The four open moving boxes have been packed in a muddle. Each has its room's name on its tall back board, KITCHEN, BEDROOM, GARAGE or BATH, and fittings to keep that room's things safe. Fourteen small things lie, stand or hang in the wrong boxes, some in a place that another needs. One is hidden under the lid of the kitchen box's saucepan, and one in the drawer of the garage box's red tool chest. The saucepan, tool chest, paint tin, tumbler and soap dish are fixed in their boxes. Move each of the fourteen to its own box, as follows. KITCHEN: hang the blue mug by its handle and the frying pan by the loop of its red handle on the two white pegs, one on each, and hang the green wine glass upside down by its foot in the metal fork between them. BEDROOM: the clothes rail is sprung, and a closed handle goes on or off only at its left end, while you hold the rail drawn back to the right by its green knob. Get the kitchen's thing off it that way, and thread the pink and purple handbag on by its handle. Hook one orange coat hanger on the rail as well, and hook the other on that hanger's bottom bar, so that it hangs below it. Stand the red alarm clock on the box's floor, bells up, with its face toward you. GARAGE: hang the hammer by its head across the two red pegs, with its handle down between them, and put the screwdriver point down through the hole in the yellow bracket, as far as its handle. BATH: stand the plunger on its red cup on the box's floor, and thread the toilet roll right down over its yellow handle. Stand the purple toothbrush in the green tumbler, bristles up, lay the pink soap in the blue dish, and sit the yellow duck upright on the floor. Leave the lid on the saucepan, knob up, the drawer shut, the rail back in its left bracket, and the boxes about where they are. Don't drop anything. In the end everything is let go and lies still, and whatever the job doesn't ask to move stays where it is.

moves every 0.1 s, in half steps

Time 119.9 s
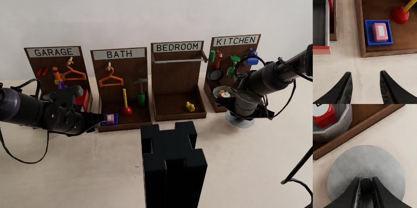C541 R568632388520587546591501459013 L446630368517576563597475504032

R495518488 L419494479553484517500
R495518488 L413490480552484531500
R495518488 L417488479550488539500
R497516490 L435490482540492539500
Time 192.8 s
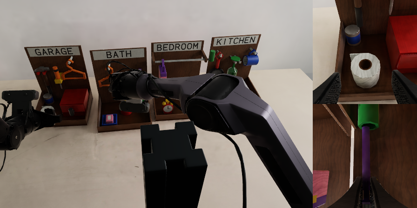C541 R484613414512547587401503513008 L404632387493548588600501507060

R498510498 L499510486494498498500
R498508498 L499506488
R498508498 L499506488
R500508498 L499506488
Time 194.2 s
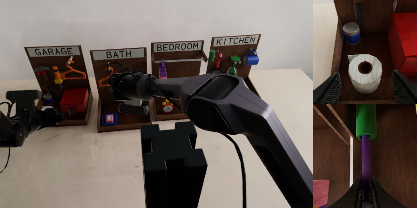C541 R484616413511551585401500513008 L404636392493549587600500508060

R500482504506500496492 L499532548
R500476504506500496492 L500522532
R500476502506500496492 L501514516
R502476502506500496492 L500508506
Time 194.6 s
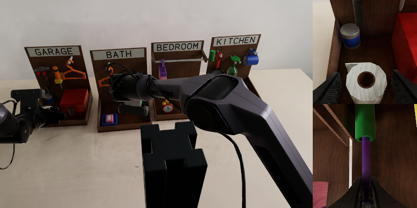C541 R484617413511551585401500513008 L403639396493549587600500508060

R502476502506502496492 L500506504
R502476504506502496492 L502506504
R500476502506500496492 L502506504500502500472
R500478502 L502506504500502500472
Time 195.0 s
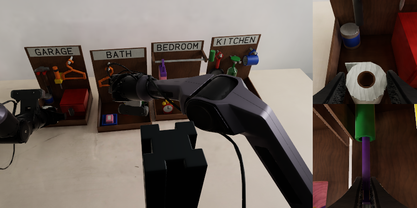C541 R484617413511551585401501512008 L403639396493549587600500508045

R502480504 L502504504500500500484
R502482504 L502504504500500500491
R502486504 L500504502500500500491
R502488504 L500504500500500500491
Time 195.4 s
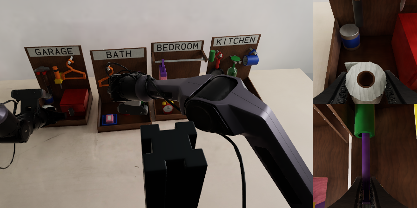C541 R483615413512550586401501513008 L403639396493549587600500508042

R502492502
R502494502
R502494502
R502496500
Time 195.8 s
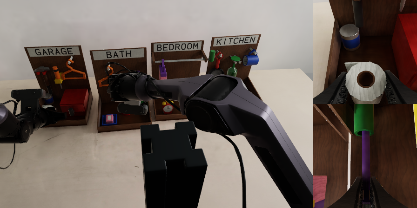C541 R483615413511549586401501512008 L403639396493549587600500508042

L502480500
L502458502502502500490
L500450500
L498440500500500500490
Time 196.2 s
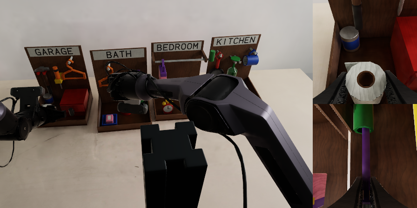C541 R483614413511549587401501512008 L404636396493550586600500508042

L498450500
L498466500
L498474502
L500476504
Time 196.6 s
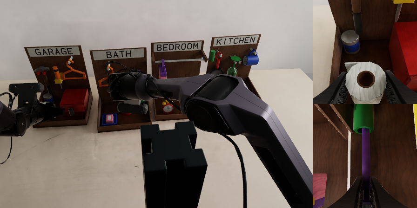C541 R483614413511549587401501512008 L404634396493552585600500508042

L500476504
L498474504506498500490
L498480504
L498488502
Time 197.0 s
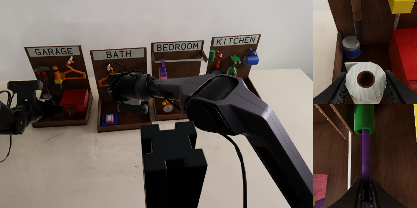C541 R483614413511549586401501512008 L404632396493550586600501508042

L498496502
L498498500
hold
hold
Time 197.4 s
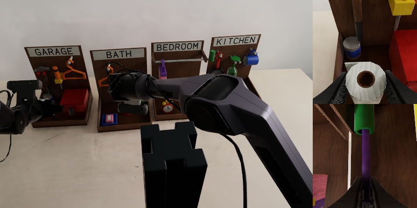C541 R483614413511549586401501512008 L403631396493550586600500508042

hold
hold
R500504498
R500506498
R500504498
